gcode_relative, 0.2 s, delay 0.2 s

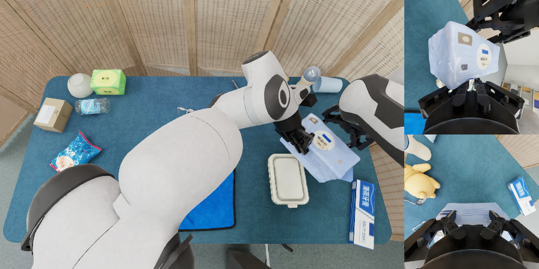R 533 -376 204, -8 9 -99, -72 -69 0, 85. L 478 -273 205, -41 -60 -68, -49 -49 73, 13. Camera 246 8 849, 35 4 -94, 12 -99 0

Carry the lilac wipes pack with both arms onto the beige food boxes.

T1 G91 G1 X-24.8 Y9.9 Z-0.4 A0.0 B-0.1 C-8.5 S85.0
T2 G91 G1 X-11.3 Y12.2 Z-0.4 A-0.1 B-0.1 C-8.6 S12.7
